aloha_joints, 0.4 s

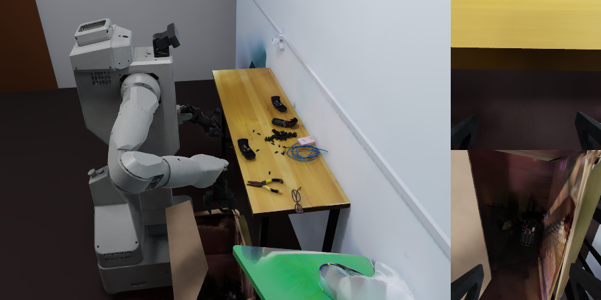R joints -55 -97 91 132 5 -31 56, 281 -398 -38, 0 -1 -100, 100 9 0, 79. L joints -38 4 4 -136 6 47 -1, 366 252 -55, 78 1 -62, 2 -100 0, 89. Camera 133 -1592 1090, 12 82 -56, 99 -14 0
[-0.665, 0.072, 0.075, -2.372, 0.113, 0.814, -0.019, 0.99, -0.954, -1.691, 1.580, 2.297, 0.086, -0.535, 0.986, 0.88]

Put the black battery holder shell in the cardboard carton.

[-0.665, 0.072, 0.075, -2.372, 0.113, 0.814, -0.019, 0.99, -0.966, -1.677, 1.556, 2.330, 0.084, -0.579, 1.022, 0.88]
